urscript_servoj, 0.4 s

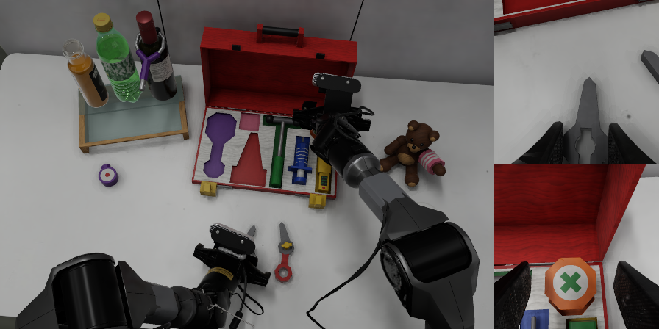R joints 25 126 -91 -47 29 63, 538 -133 101, 70 -2 -71, -5 -100 -2, 57. L joints -67 117 -42 -68 -38 27, 263 12 17, 68 -21 -70, -30 -96 0, 30. Camera 4 -22 954, 42 4 -91, 10 -99 0
servoj([0.4315, 2.1912, -1.5820, -0.8150, 0.5034, 1.0995]) # right
rq_move(108) # right
servoj([-1.1766, 2.0369, -0.7412, -1.1919, -0.6701, 0.4763]) # left
rq_move(179) # left

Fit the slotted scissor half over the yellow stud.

servoj([0.3846, 1.9059, -1.3489, -0.3911, 0.5411, 1.0973]) # right
rq_move(106) # right
servoj([-1.1325, 1.8603, -0.8141, -1.3750, -0.4439, 0.5870]) # left
rq_move(255) # left
